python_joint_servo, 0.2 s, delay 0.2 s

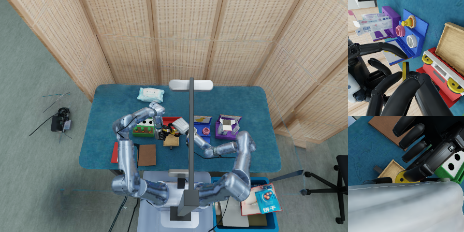R joints 61 -93 16 -94 -54 52 -30, 391 51 155, -15 59 -79, 75 59 30, 46, tips -10 93 121, -25 128 143, -25 80 84, -39 82 69, -57 80 62. L joints -89 -74 -17 -60 -129 66 61, 386 59 153, 44 -77 -47, -4 50 -86, 9, tips 23 96 107, 54 105 135, 46 80 85, 53 84 62, 67 80 48. Camera -134 30 1366, 47 1 -88, 3 -100 0
right.servo_j([1.068, -1.626, 0.277, -1.649, -0.941, 0.905, -0.525])
right.gripper.move(0.046)
right.move_thumb(-0.010, 0.093, 0.121)
right.move_index(-0.025, 0.128, 0.143)
right.move_middle(-0.025, 0.080, 0.084)
right.move_ring(-0.039, 0.082, 0.069)
right.move_little(-0.057, 0.080, 0.062)
left.servo_j([-1.556, -1.290, -0.305, -1.050, -2.255, 1.153, 1.071])
left.gripper.move(0.009)
left.move_thumb(0.023, 0.096, 0.107)
left.move_index(0.054, 0.105, 0.135)
left.move_middle(0.046, 0.080, 0.085)
left.move_ring(0.053, 0.084, 0.062)
left.move_little(0.067, 0.080, 0.048)

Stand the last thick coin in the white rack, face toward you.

right.servo_j([1.049, -1.475, 0.288, -1.808, -0.891, 0.914, -0.557])
right.gripper.move(0.053)
right.move_thumb(-0.010, 0.093, 0.120)
left.servo_j([-1.595, -1.276, -0.269, -1.127, -2.168, 1.080, 1.055])
left.gripper.move(0.000)
